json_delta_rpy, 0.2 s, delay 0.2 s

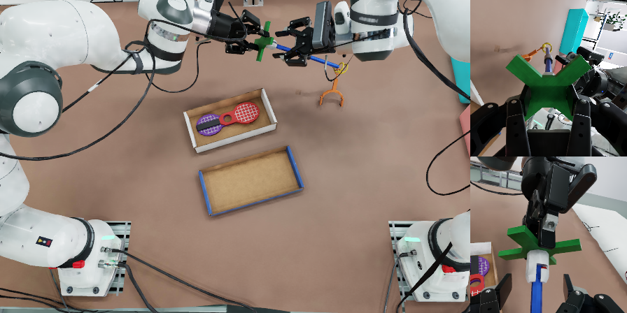R 564 -65 244, 22 89 -40, 97 -14 22, 66. L 565 -21 262, -1 -89 -46, 19 -45 87, 50. Camera -65 22 1036, 33 4 -94, 1 -100 -4

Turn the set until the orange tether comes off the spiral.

{"right": {"position": {"x": -1.3, "y": -1.1, "z": 0.5}}, "left": {"rotation": {"roll": 1.8, "pitch": -19.8, "yaw": -10.9}, "grip": 0.11}}
